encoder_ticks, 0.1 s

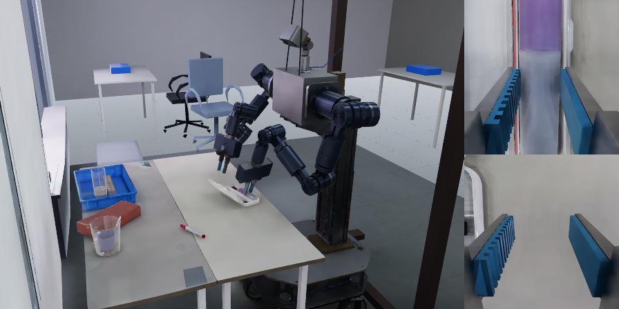R joints 134 -95 22 105 28 -113 -115, 342 -140 79, 28 8 -96, 28 -96 0, 36. L joints -93 -107 158 -111 1 108 7, 281 50 37, 10 -33 -94, -97 -26 -1, 24. Camera 949 1677 855, -32 -88 -34, -94 34 0
3576,971,2298,3241,2369,766,736,36,986,834,3843,781,2065,3278,2133,24

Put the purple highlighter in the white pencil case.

3577,966,2296,3239,2372,766,734,35,986,834,3843,781,2065,3278,2133,18
